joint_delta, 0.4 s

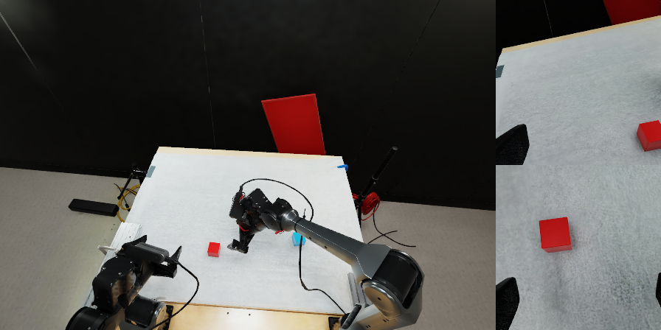R joints 48 91 -62 37 -17 -42, 238 59 123, 9 54 -84, 99 -17 0, 100. L joints -11 -2 -27 60 0 -6, 142 255 208, 88 -19 -43, -22 -97 -2, 100. Camera -121 18 880, 65 2 -76, 6 -100 3

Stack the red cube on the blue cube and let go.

R546594460468483466500
